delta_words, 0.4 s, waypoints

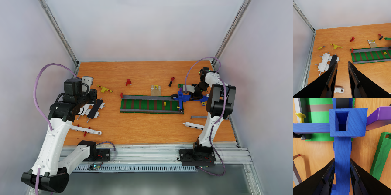R 306 896 547, -27 96 1, 4 0 100, 30. L -278 660 436, 10 64 76, 99 0 -13, 25. Camera 944, 0 85 52, 100 0 0

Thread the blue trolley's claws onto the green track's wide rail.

R left 16 down 1 away 2 cw 1 close 12 L right 0 tipaway 0 close 1
